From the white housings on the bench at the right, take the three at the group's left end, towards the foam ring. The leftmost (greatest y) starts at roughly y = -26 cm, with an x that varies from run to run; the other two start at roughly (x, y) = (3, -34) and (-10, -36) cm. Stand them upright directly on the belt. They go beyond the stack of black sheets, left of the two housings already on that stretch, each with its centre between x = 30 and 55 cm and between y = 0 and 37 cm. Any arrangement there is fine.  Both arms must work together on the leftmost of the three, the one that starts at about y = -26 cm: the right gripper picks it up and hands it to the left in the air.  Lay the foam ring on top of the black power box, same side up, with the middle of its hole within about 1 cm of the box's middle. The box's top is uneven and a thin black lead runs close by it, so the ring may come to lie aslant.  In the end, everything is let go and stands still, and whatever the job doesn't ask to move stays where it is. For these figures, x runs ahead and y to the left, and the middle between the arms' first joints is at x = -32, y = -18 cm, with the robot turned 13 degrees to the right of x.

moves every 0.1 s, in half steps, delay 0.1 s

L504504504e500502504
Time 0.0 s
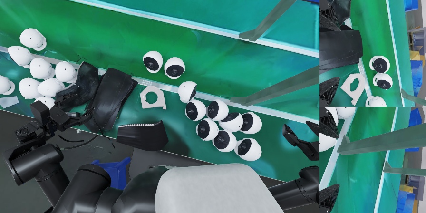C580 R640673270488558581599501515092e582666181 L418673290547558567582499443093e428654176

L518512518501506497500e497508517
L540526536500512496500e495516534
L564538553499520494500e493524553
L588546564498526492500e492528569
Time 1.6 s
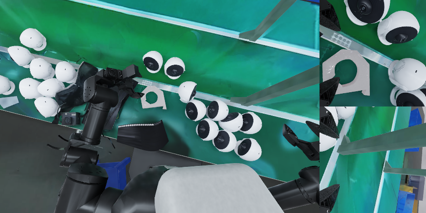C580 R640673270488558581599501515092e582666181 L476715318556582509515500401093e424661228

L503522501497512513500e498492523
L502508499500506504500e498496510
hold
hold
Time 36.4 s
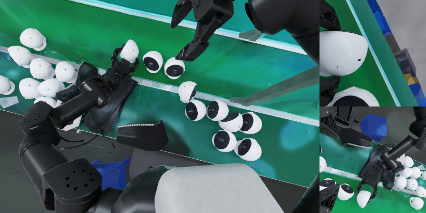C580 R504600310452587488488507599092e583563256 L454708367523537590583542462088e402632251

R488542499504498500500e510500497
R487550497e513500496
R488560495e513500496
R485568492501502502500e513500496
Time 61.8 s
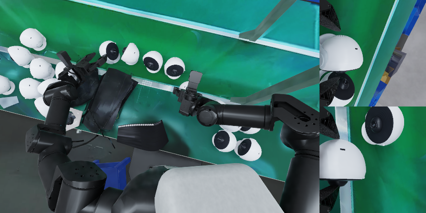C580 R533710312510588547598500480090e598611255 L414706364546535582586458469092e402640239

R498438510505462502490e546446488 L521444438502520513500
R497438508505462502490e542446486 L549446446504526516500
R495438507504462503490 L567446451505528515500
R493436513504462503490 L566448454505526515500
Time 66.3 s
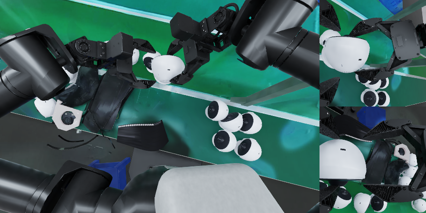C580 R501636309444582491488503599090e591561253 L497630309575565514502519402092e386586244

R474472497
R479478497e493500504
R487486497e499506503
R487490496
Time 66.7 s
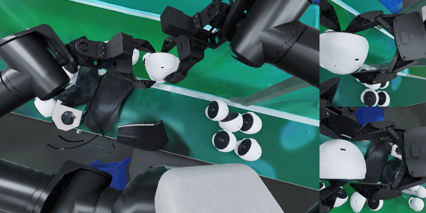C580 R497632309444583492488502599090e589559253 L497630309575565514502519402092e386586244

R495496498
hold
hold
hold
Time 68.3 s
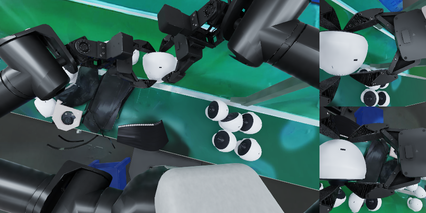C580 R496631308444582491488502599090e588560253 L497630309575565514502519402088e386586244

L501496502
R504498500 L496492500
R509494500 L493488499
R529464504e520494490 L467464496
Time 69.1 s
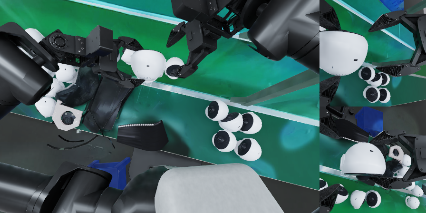C580 R503620309444582491487503599091e592557250 L487623307574566513502518402088e384592238

R509492504 L495484503
L501492502
L501494502
L501494502
L500494500
L500494500
L501494502
L501494502
L501494502
L500494500
L500494500
L500494500
L500496500
L500496500
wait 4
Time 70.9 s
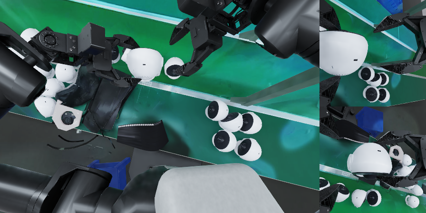C580 R504618309444582491488502599091e593556249 L486621307574565514502518402088e383593237

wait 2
L496496511501498497490e500502500
L481490538504490494490e498508496
L458488577505478488490e498518492
L430484611507466483490e497528490
L401488637508456480490e498538487
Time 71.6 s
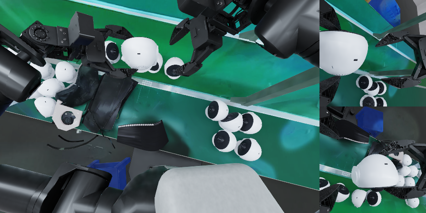C580 R504618309444582491488502599091e593556249 L480618317576560524513522403088e383596236

L371496654510448479490e501548488
L342514659509444478490e504556491
L318538656506440477490e509562496
L302570646503436479490e513568500
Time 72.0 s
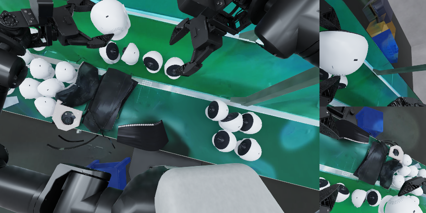C580 R504618309444582491488502599091e593556249 L452618348569546555550524417088e384605234

L300602627500436482490e520570508
L308634607496440484490e528572515
L326664585492444488490e534570523
L352686563487450493490e539566530
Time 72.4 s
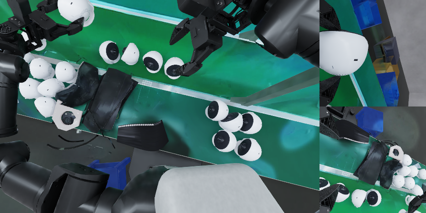C580 R504618309444582491488502599091e593556249 L407643375539539583586517452088e389621236

L385692544486456498490e545560536
L414688529484462504490e546554539
L446678518483470506490e550546542
L468658512486476507490e548536543
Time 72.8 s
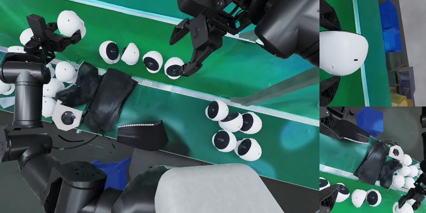C580 R504618309444582491488502599091e593556249 L388676381516547586595515474088e397631242

L486634507487482511490e546528539
L495610503488488513490e541520538
L502582504490492512490e536514531
L502556504494494510490e526508525
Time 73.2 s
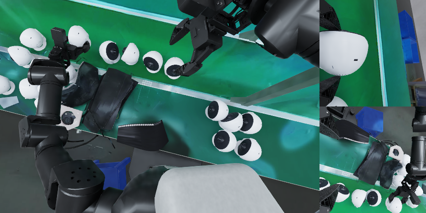C580 R504618309444582491488502599091e593556249 L385701382502555583597520484088e405636250

L504530503496498506490e516504514
L500512500e505502506
L498502501
hold
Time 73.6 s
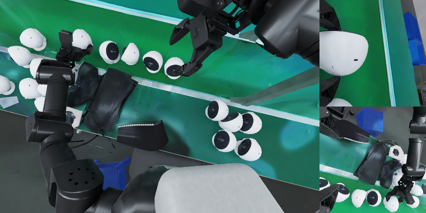C580 R504618309444582491488502599091e593556249 L385707383499557582596523485088e408637252

hold
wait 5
L500506500
L500512500
L502520499
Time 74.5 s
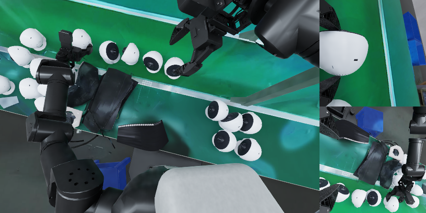C580 R504618309444582491488502599091e593556249 L385708383499557582596524485088e409637253

L502524499
L502524499
L501526497
L499520498
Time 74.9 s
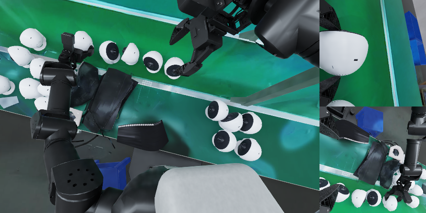C580 R504618309444582491488502599091e593556249 L385712383499557582596524485088e411638255

L499516498
L500510500
L501508502
L503506501500498500514
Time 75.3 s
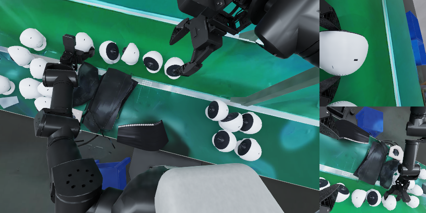C580 R504618309444582491488502599091e593556249 L385715383499557582596523485088e414639257

L502502499500498500506
L502502499499500498505
L497506495
L496494479
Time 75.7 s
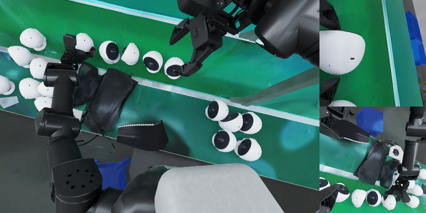C580 R504618309444582491488502599091e593556249 L385714383499557582596523485092e413639256

L501482466
L496466442
L498454425
L500444424
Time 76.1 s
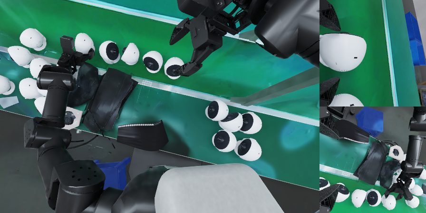C580 R504618309444582491488502599091e593556249 L386709376499557582597522486092e404638245

L505440430
L505452453
L504468471
L501488484
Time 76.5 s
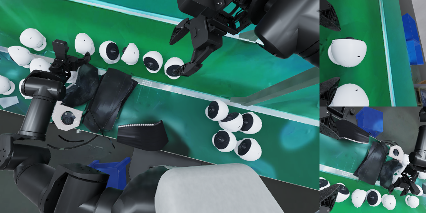C580 R504618309444582491488502599091e593556249 L387697365499557582596522485092e393632232

L498498492
L496506493
L496506496
L496506496
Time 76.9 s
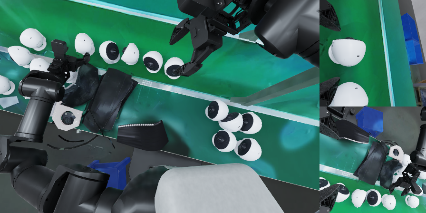C580 R504618309444582491488502599091e593556249 L387696365499557582596523485092e392631230

L496506496
L497506495
L497506495
L496506497
L496504497
L497506495
L497506495
L497506495
L498504496
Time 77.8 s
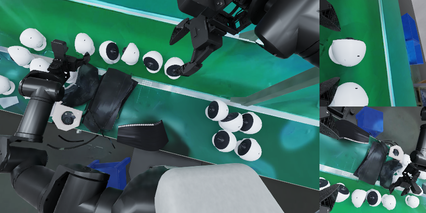C580 R504618309444582491488502599091e593556249 L387696364499557582596523485092e392631230

L496504497
L496506496
L496506496
L497506495
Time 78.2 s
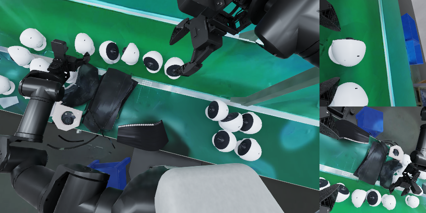C580 R504618309444582491488502599091e593556249 L387696365499557582596523485092e392631230

L497506495
L497506495
L496506497
L496504497
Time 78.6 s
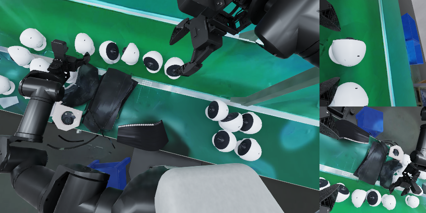C580 R504618309444582491488502599091e593556249 L387696364499557582596523485092e392631230

L498504496
L498504496
L498504496
L498504496
L498504496
L496504497
L496504497
L496504497
L499502498
done
